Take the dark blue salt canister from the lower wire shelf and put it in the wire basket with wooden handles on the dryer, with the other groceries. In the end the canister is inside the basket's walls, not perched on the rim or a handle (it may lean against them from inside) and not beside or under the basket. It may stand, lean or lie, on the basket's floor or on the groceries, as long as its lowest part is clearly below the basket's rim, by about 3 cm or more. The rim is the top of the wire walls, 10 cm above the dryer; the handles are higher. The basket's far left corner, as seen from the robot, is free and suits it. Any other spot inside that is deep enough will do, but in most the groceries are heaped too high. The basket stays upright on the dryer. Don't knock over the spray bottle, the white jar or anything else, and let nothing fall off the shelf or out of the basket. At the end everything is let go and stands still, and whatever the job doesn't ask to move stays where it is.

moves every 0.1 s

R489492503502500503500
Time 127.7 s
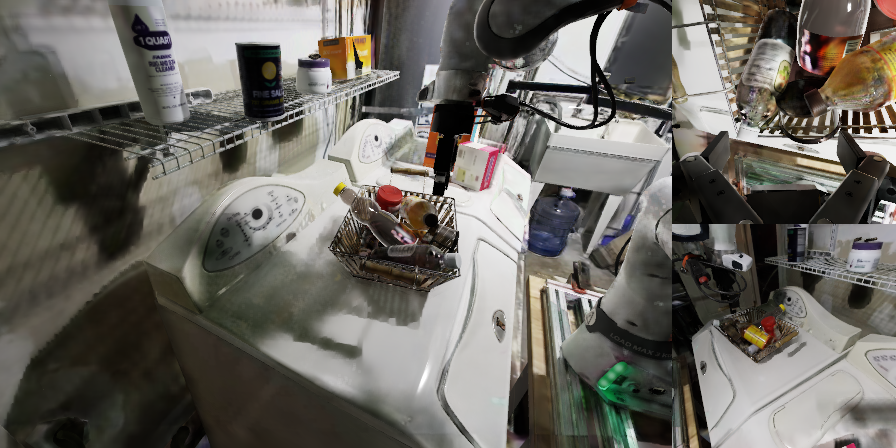C532 R558569391495596472540527587089e659477347

R478484506505501506500
R461470512509501511500
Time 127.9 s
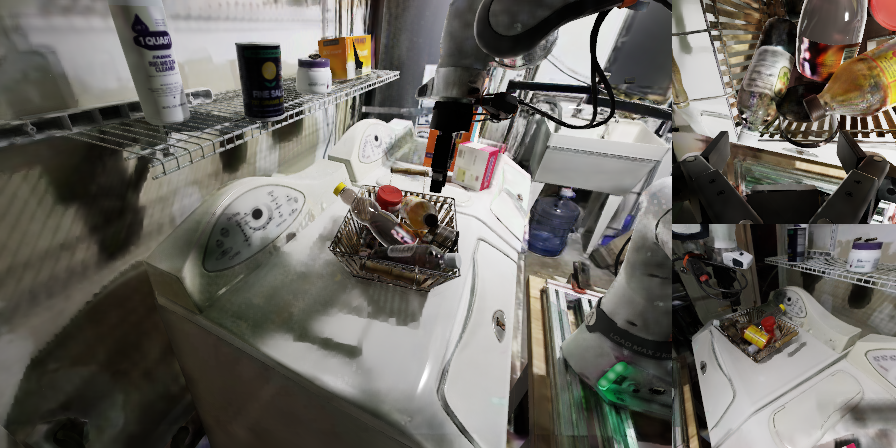C532 R555567393492596475540526588089e659477347

R448460514511502514500
R440454515513502515500
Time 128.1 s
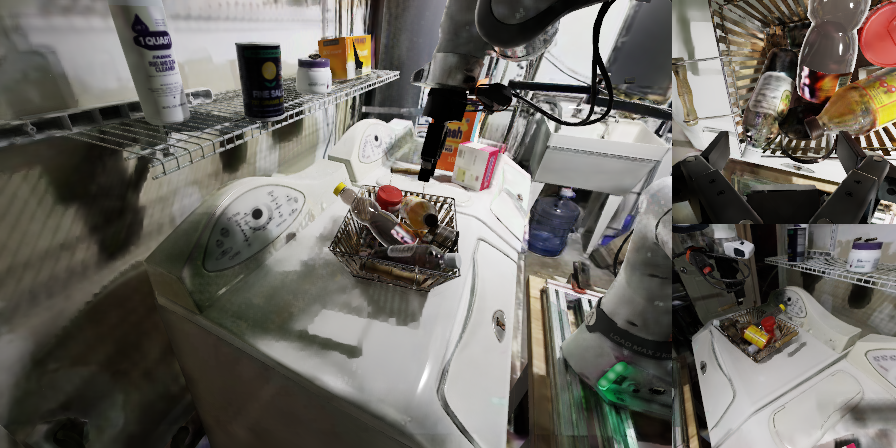C532 R550563395487597479538525589089e659477347

R437452516513503516500
R436453517513503516500
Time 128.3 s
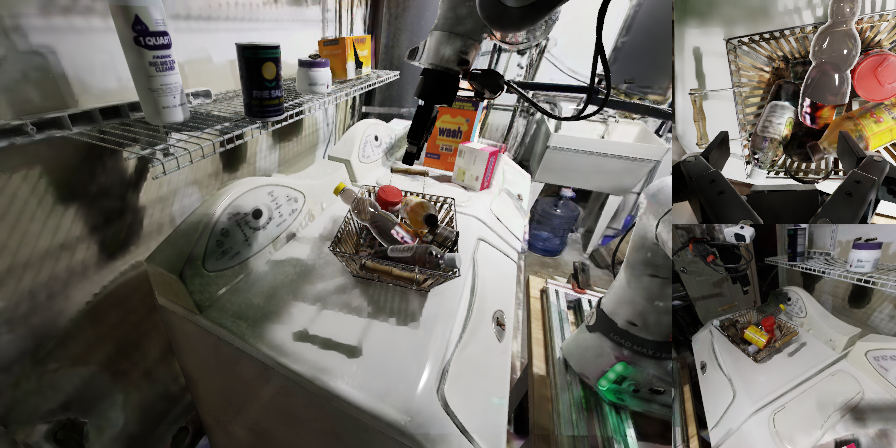C532 R539554398476596488537521591089e658477347

R436455518513503516500
R436456520513503515500
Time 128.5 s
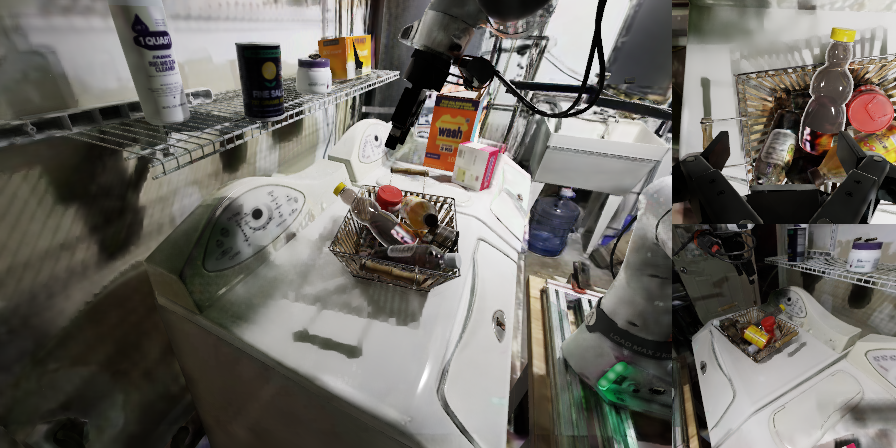C532 R530547400467594494536518592089e657476347

R435456520514503515500
R435456521514504515500
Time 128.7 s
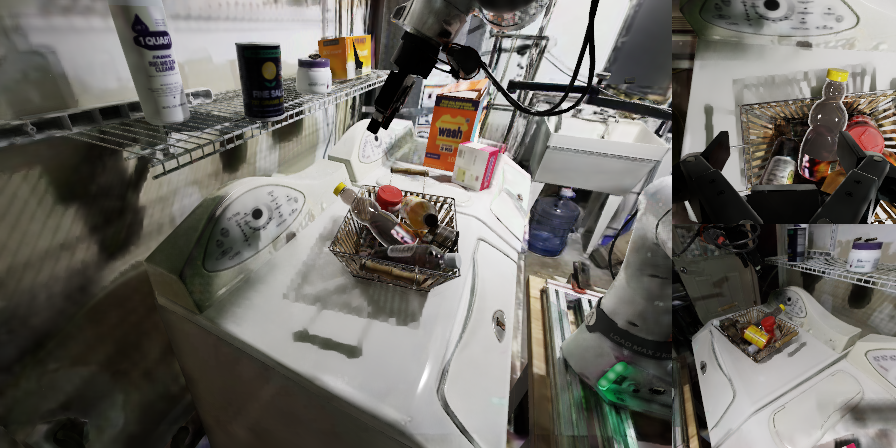C532 R521540403459591501536515592089e654476347

R435456522514504515500
R434457522514503515500
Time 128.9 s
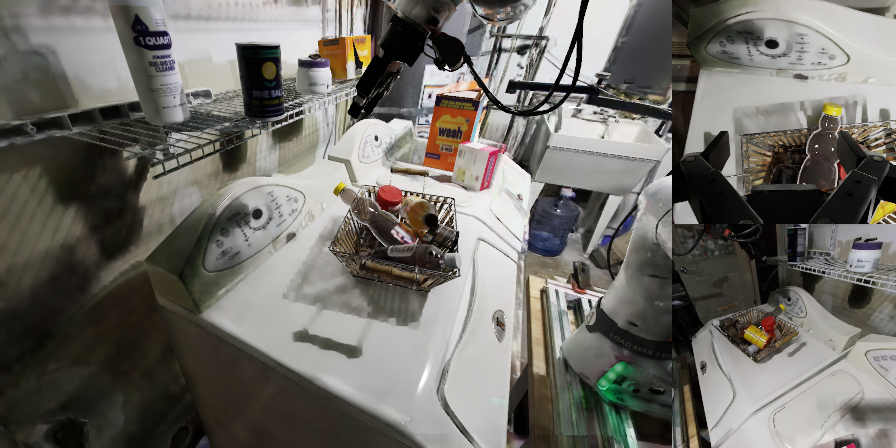C532 R512533406452587508536511593089e651476348

R434457523514503515500
R438461521513503514500
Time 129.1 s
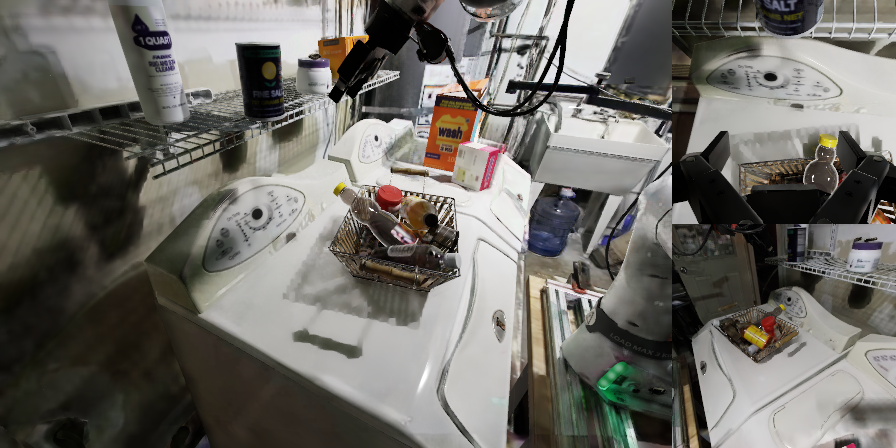C532 R503527409445582515536507593089e647475350

R443465520512503512500
R455474517509502509500
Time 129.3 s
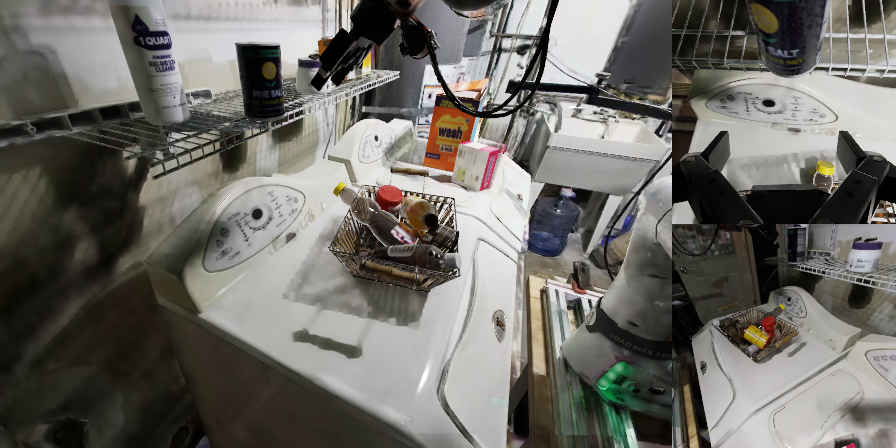C532 R496522411441578520537504593089e642475351

R466481514507502507500
R476486512505502505500
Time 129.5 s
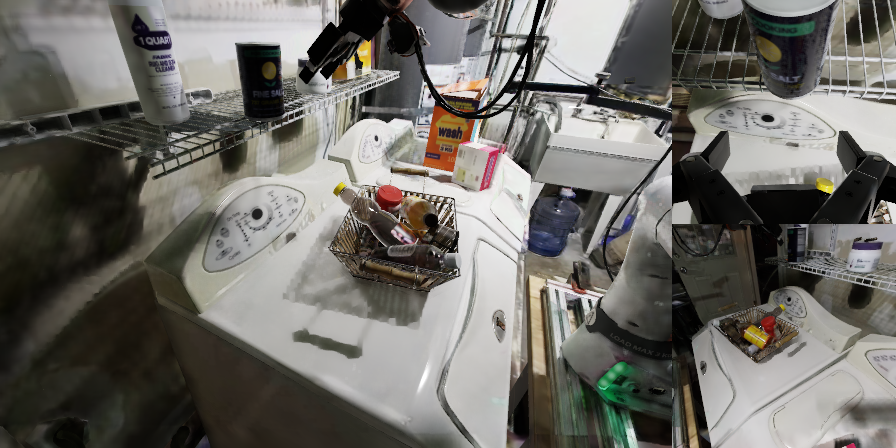C532 R491520413438576522537503593089e639476352

R482488510504502504500
R487490508503502503500
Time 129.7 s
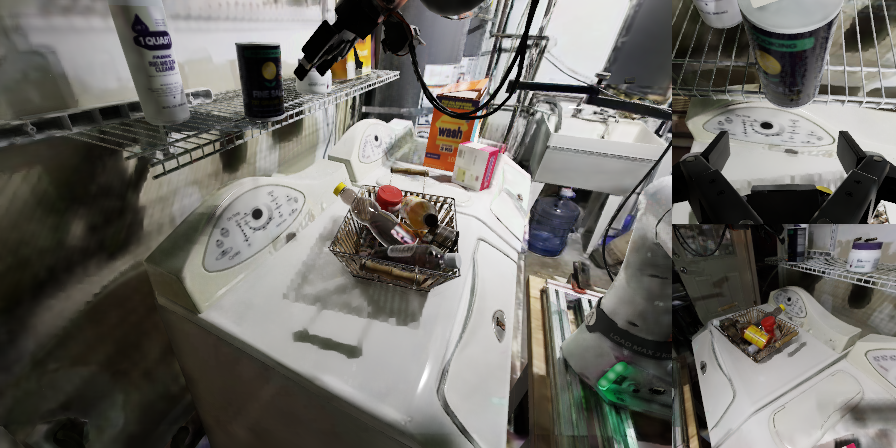C532 R489519414437574523537502593089e638476353

R489491507503502503500
R489492507503502503500
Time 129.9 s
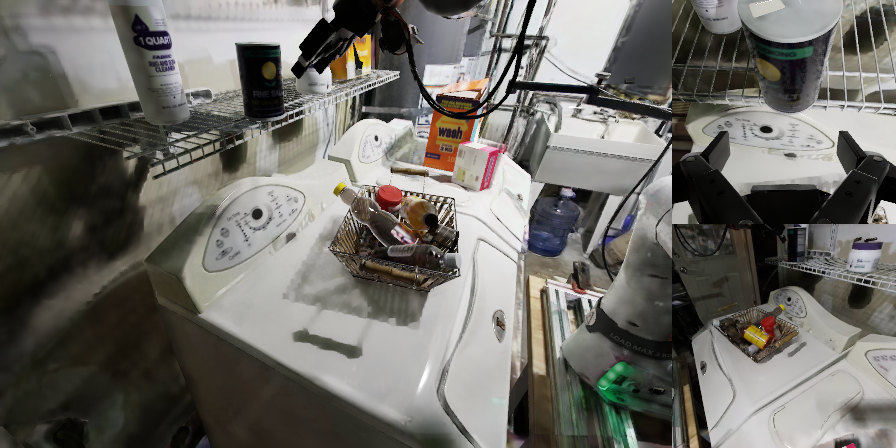C532 R488518414436573524537502593089e637476353

R488492507503502503500
R490493506503501502500
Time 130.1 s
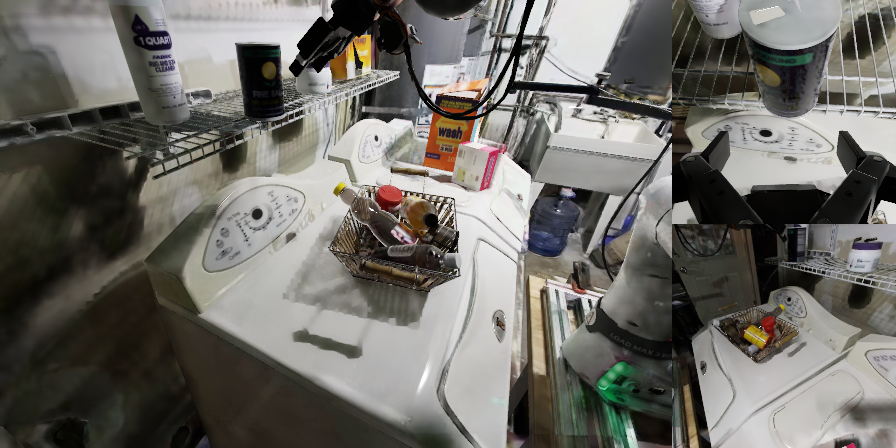C532 R487518415436573525537502593089e637476353

R491494506503501502500
R491494506503501502500
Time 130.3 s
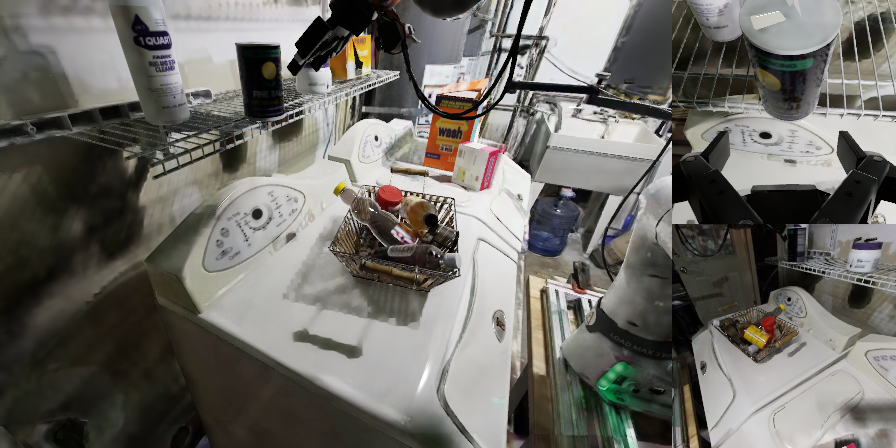C532 R486517415435572525537501593089e636476353

R493495506502501502500
R494495505
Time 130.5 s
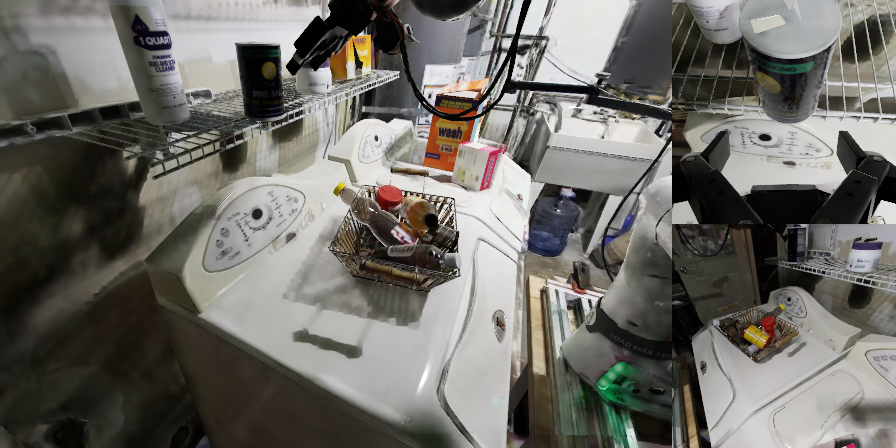C532 R486517415435572525537501593089e636476354

R495496505
R495496504
R496496504
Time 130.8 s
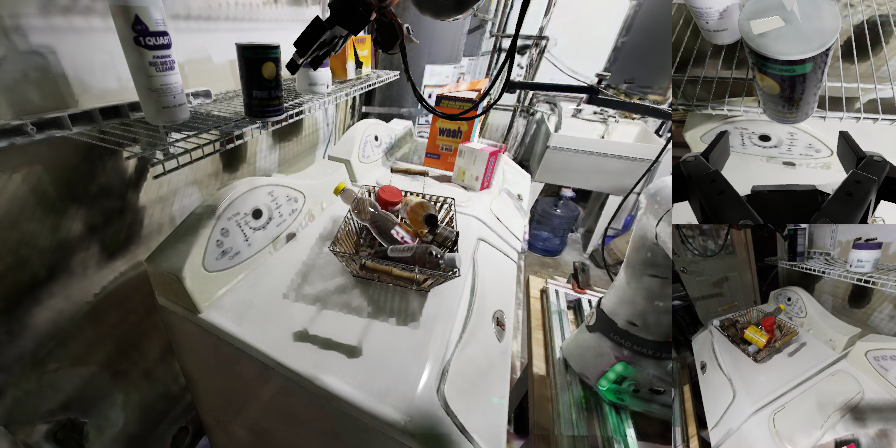C532 R486517415435571525537501593089e636476354

R496496504
R496497503
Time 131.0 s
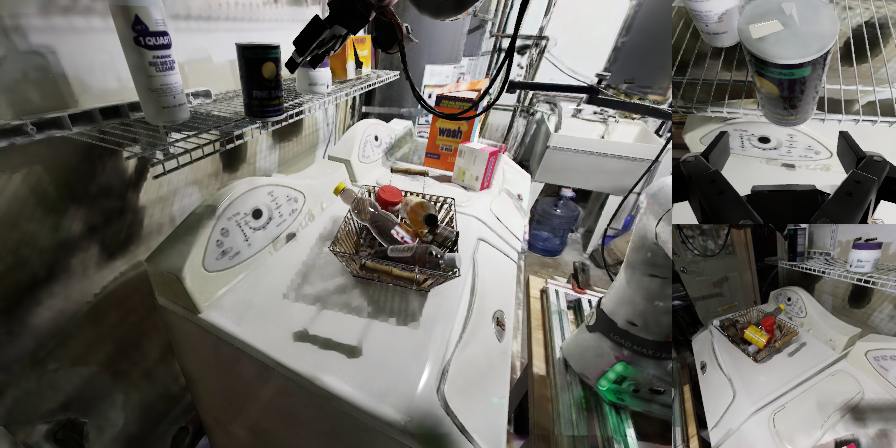C532 R485517416434571526538501593089e636476354

R497498502
R498499501
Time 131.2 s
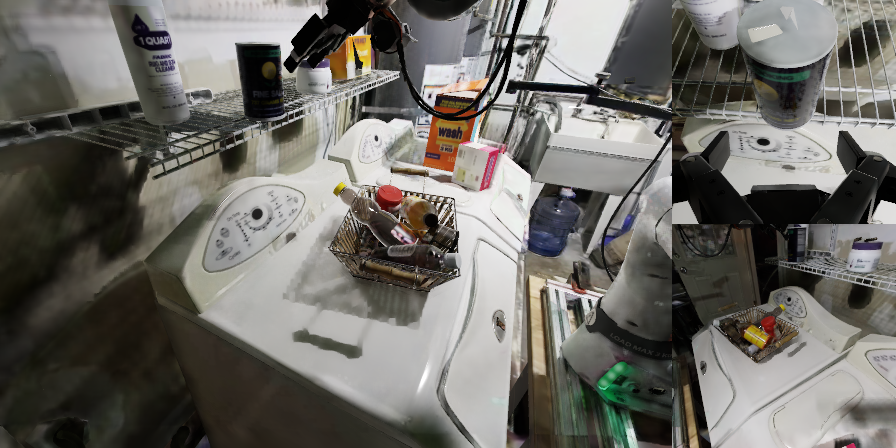C532 R485516416434571526538501593089e635476354

hold
hold
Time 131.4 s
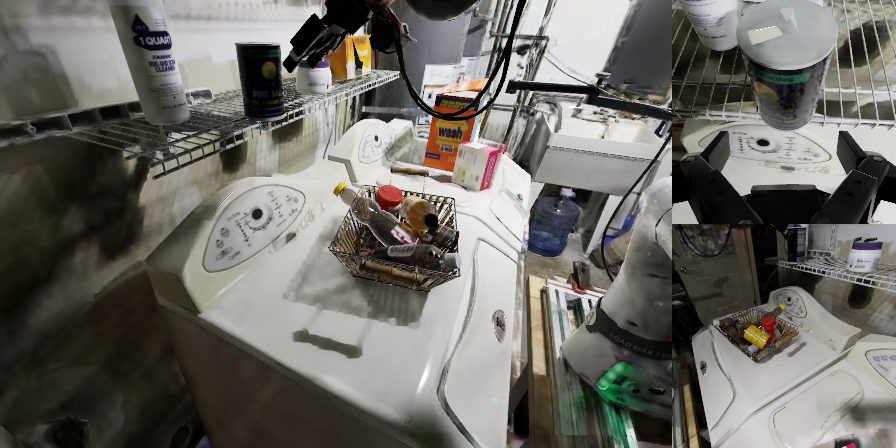C532 R484516416434571527538501592089e635476354

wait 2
R489498505
R476496511501501499500
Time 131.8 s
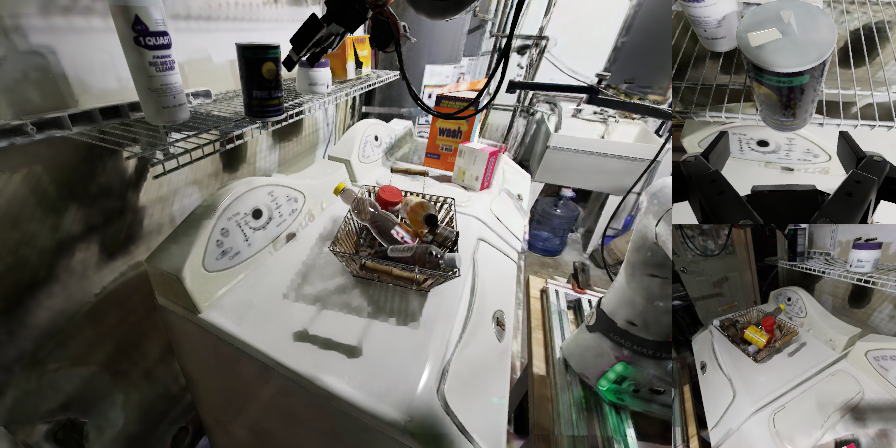C532 R484516417434570527538500592089e634476354

R465496516
R460499517
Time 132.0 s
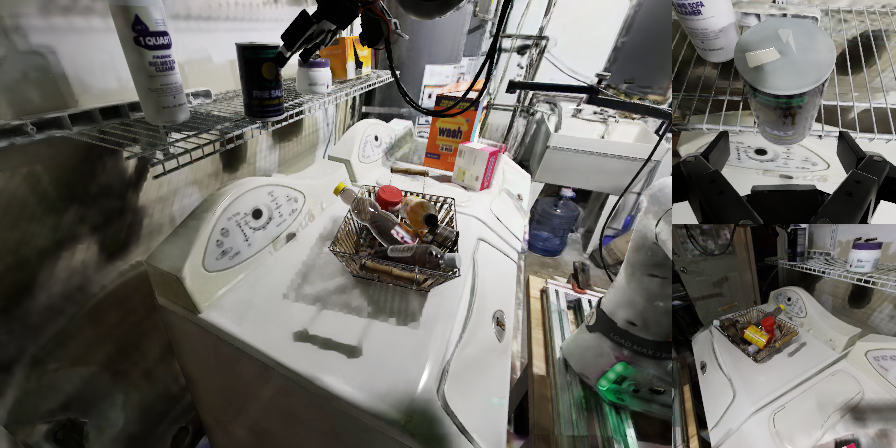C532 R480515418434570528539499592089e631477356

R467502514
R471502512
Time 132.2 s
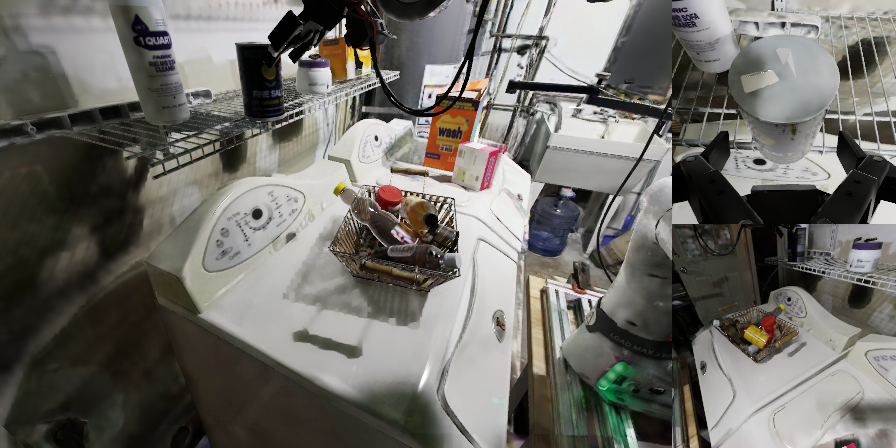C532 R475515421434570528539499592089e626478358

R475501509
R480499507
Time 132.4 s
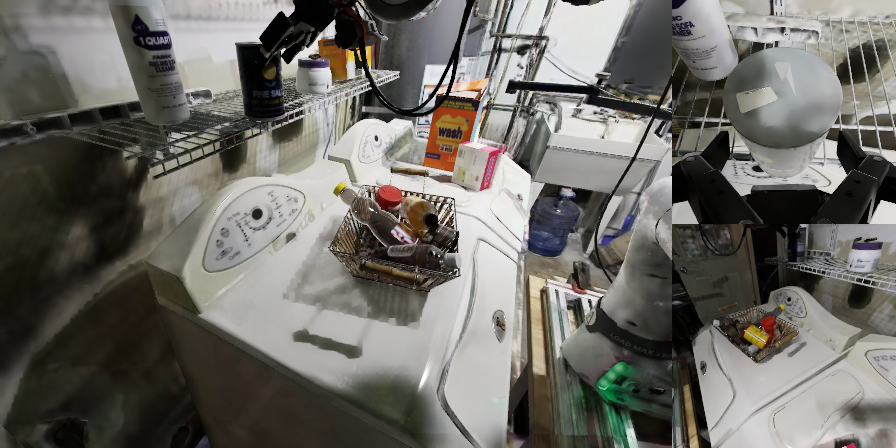C532 R471515423434570528539499592089e622479360

R483499505
R486500504
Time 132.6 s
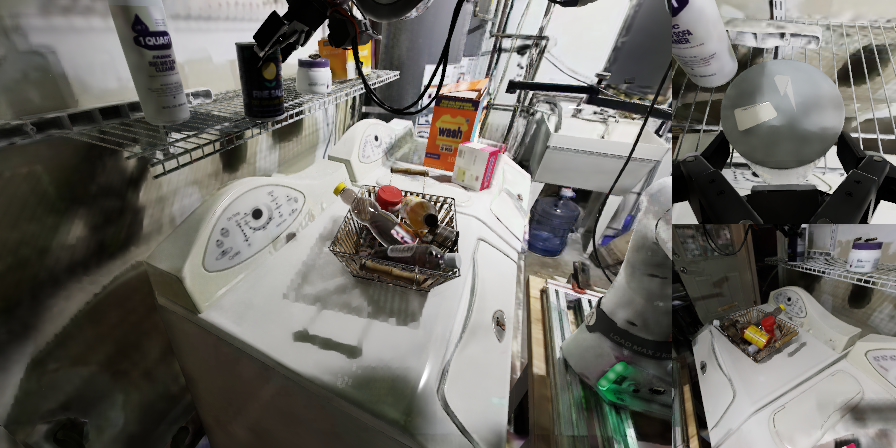C532 R468515424434570528539499592089e619480361

R488500503
R492500502
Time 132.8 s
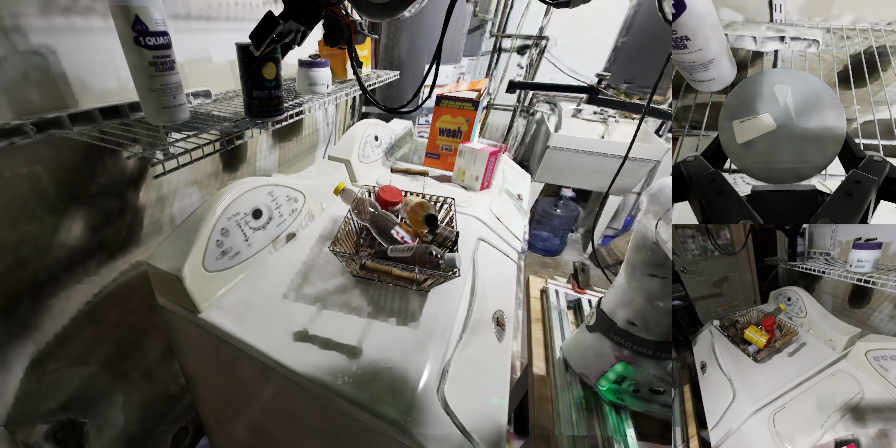C532 R466515425434570529539499592089e617481362

R493501501
R493501501
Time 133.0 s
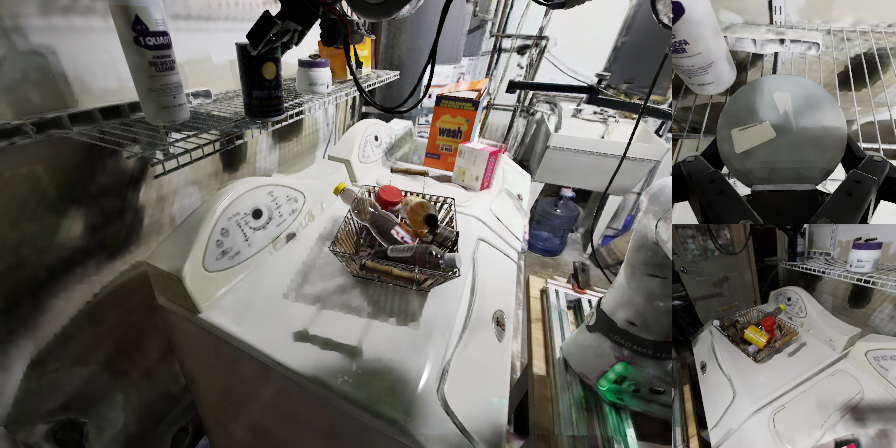C532 R465515426434569529539500592089e616482363

R494501501
R495501500
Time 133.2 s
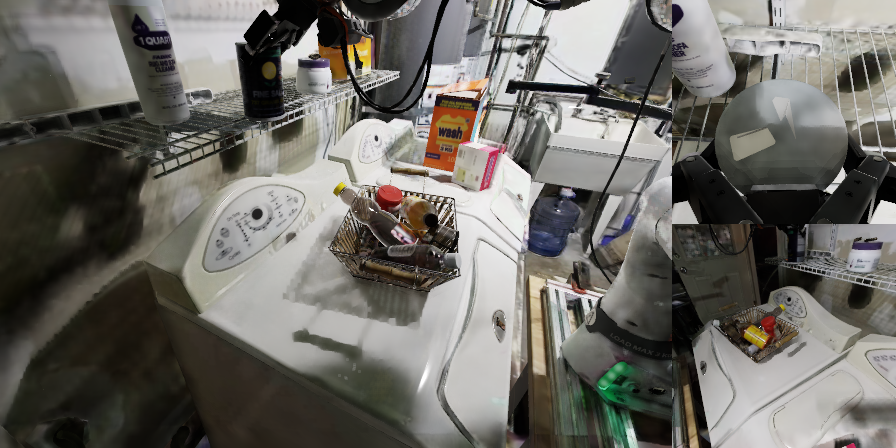C532 R464515426434569529539500592089e615482363

R496501500
R497501499
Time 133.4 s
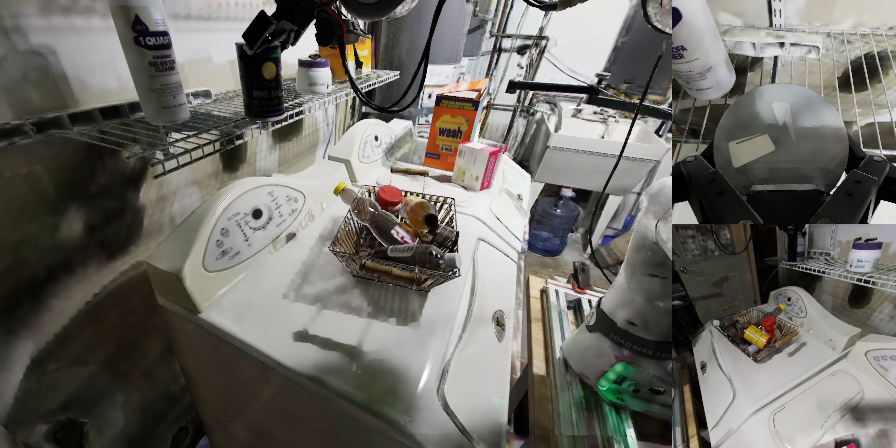C532 R463515426434569529539500592089e614482364

R498501498
R500501498
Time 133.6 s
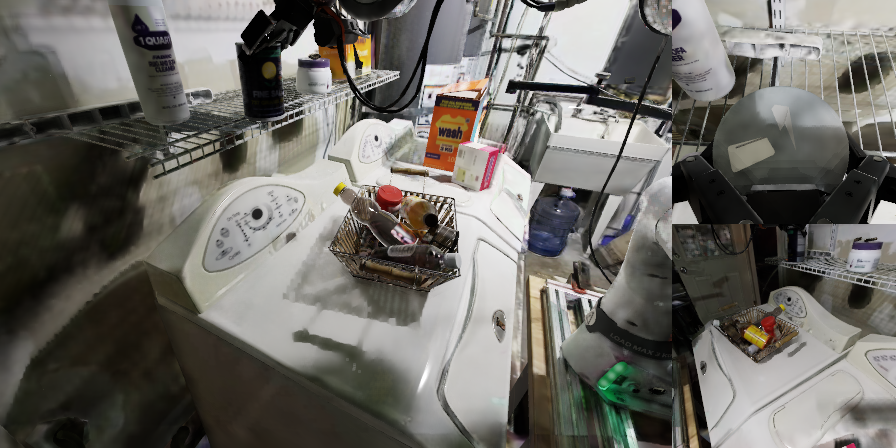C532 R463515427434569529539500592089e613483364

R501501497
R501501497
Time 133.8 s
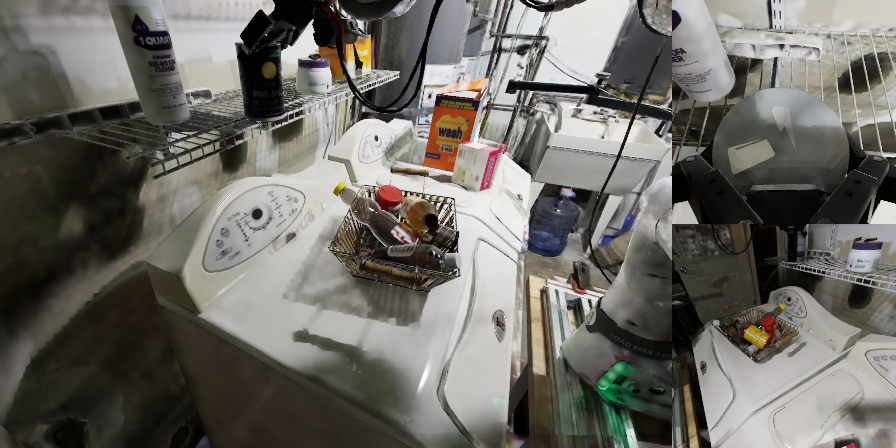C532 R462515427434570528539500592089e613483364

R502501497
R501501497
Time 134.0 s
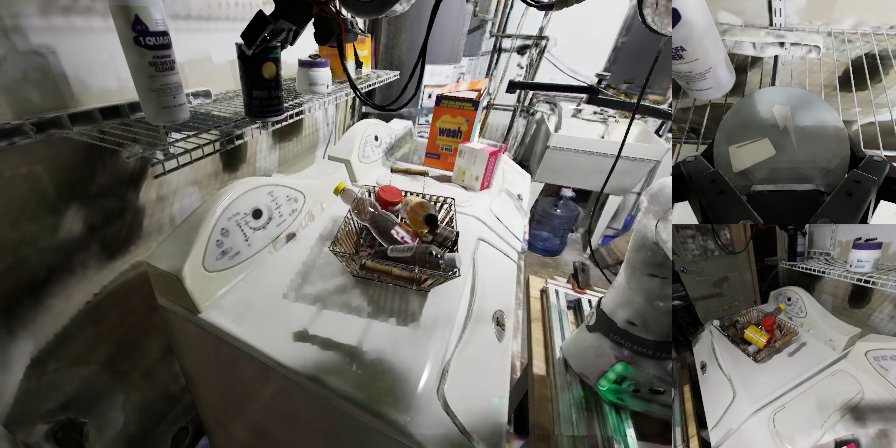C532 R463515426435570528539499592089e613483364

R500501498
hold
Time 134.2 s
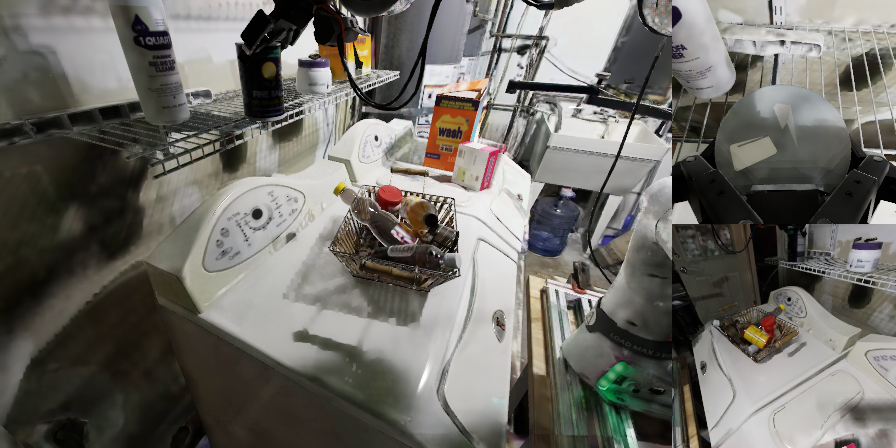C532 R463515426435571528539499592089e613483364

hold
hold
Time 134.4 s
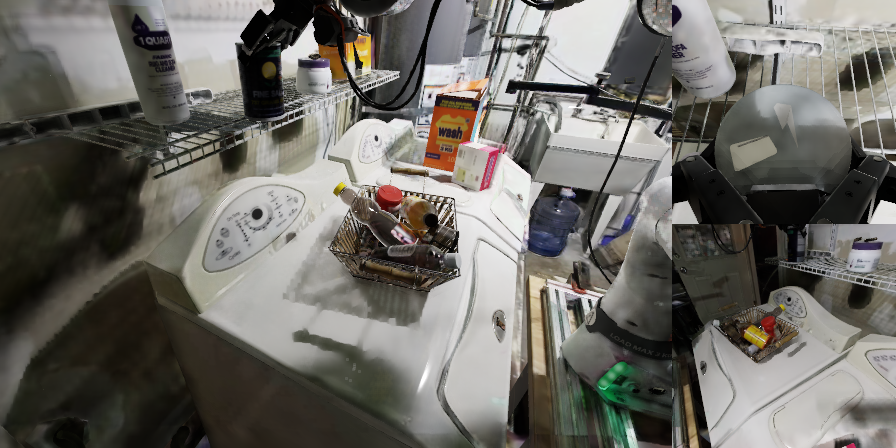C532 R463515426435571528539499592089e613483364

hold
hold
hold
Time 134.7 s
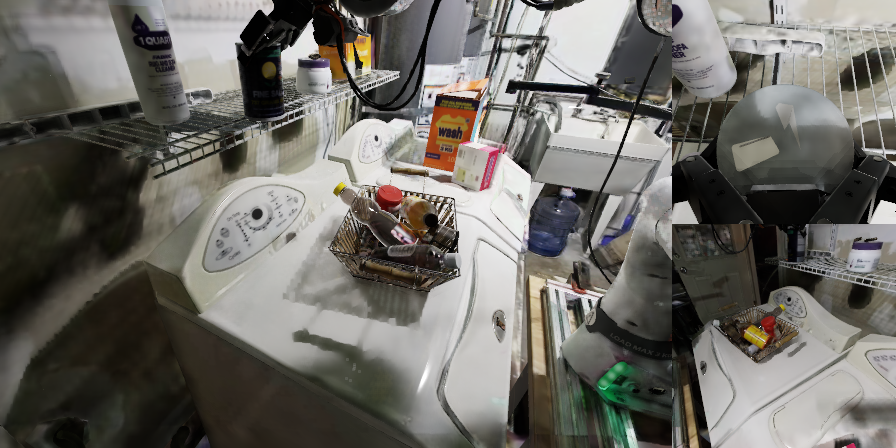C532 R462515426435571528539499592089e613483364

hold
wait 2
R501499501500500500460
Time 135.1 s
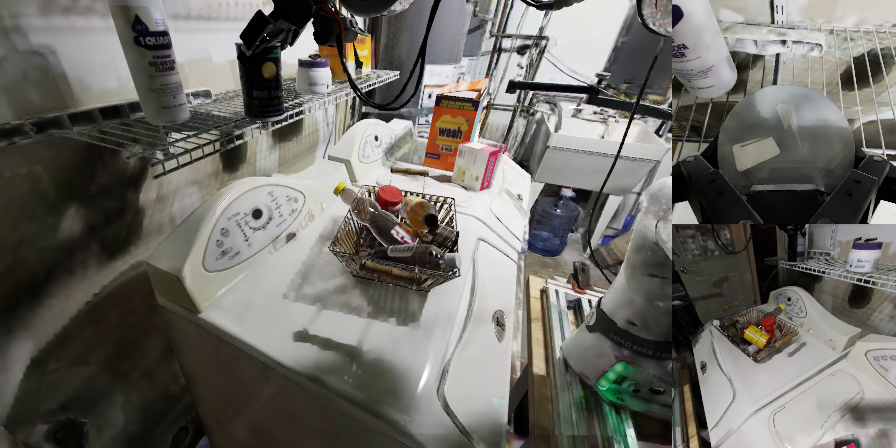C532 R462515426435571528539499592088e613483364

R501498501500500500460
R501495501500500500460
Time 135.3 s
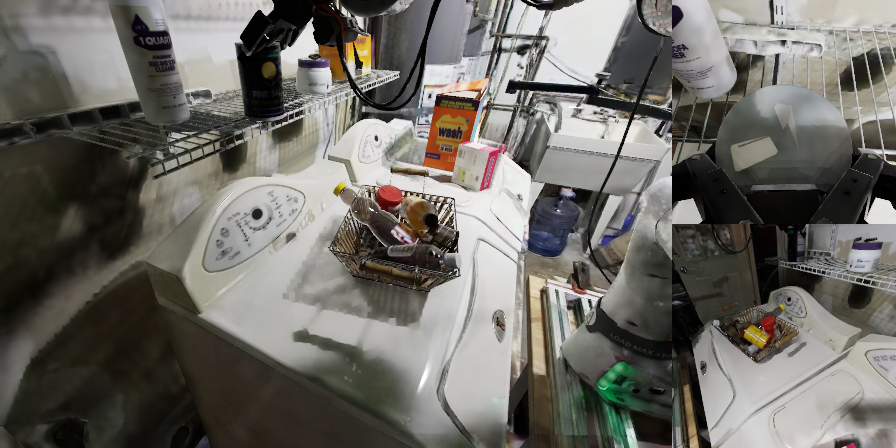C532 R462515426435571528539499592084e613483364

R501491500500500500460
R501483500500500500460
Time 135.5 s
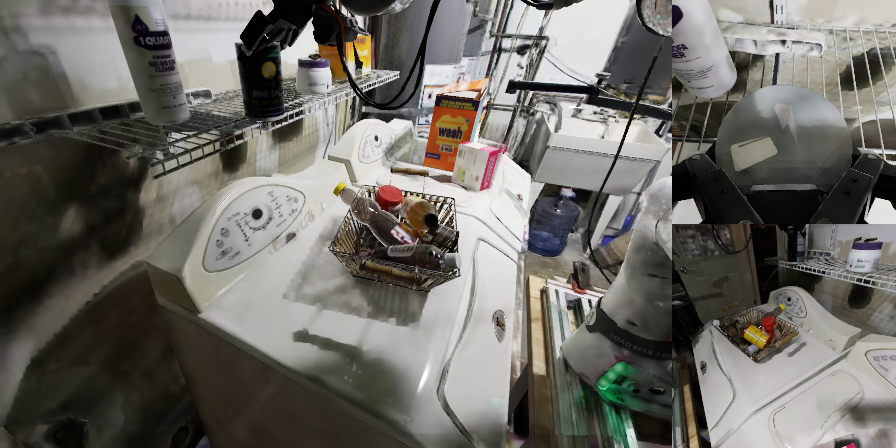C532 R463515426435571528539499592084e613483364

R501474500500500501460
R499471500
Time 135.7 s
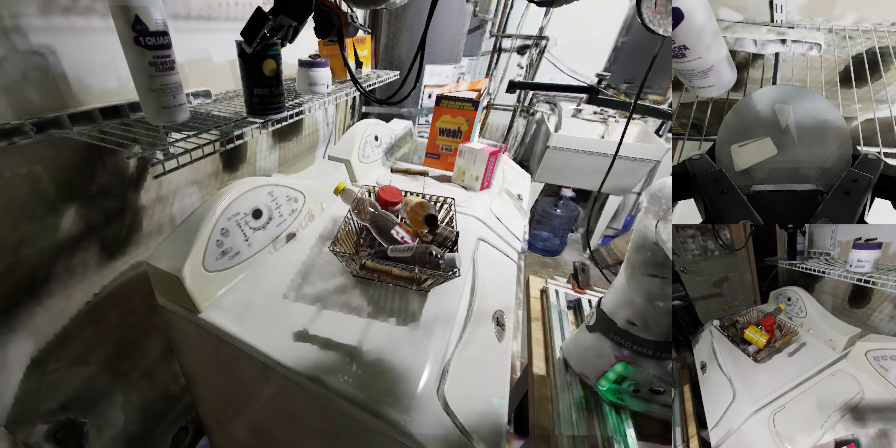C532 R463513426436572528539499592084e613483364

R499470501
R498477501
